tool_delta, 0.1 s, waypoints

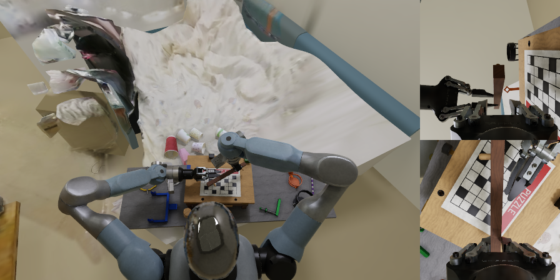R 103 1019 515, 14 98 17, -53 -7 85, 18. L 24 1021 492, 100 8 5, -8 100 3, 38. Camera 1296, -1 83 56, 100 2 0

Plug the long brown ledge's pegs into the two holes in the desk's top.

R501500500500500500482 L503500519501501501501
